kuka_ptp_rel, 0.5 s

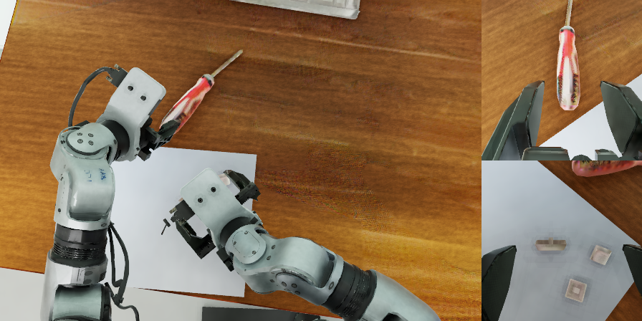R joints -50 -14 49 -6 57 51 -34, 277 67 59, 56 46 -69, 65 -76 2, 81. L joints -48 24 -2 9 13 59 -52, 385 132 85, 55 -43 -71, -60 -80 2, 45. Camera 143 9 855, 23 1 -97, 4 -100 0

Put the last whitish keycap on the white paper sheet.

R: PTP_REL {A1 4.22, A2 -7.95, A3 -5.69, A4 -12.64, A5 7.60, A6 5.32, A7 -3.40}
R: GRIP(81.8)
L: GRIP(45.5)
